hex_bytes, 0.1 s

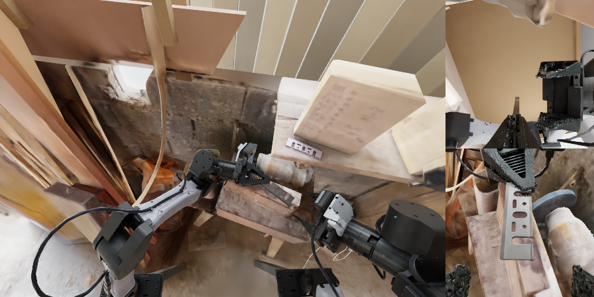R 212 451 92, -53 58 61, 64 -20 74, 67. L 132 493 179, 94 -14 -31, -19 -97 -13, 4. Camera 785, 1 87 50, 100 -1 0

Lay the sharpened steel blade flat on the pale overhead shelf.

80080080080080080046A800800800800800800FFF
